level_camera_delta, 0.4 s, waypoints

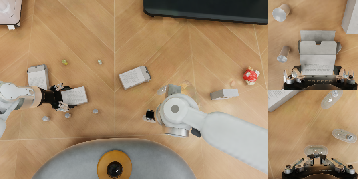R 157 700 35, 0 100 0, 98 0 -19, 14. L -185 757 126, 47 87 14, -29 0 96, 74. Camera 776, 11 97 22, 99 -11 0

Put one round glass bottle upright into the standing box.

R500500500500500500495 L505446502500506514496
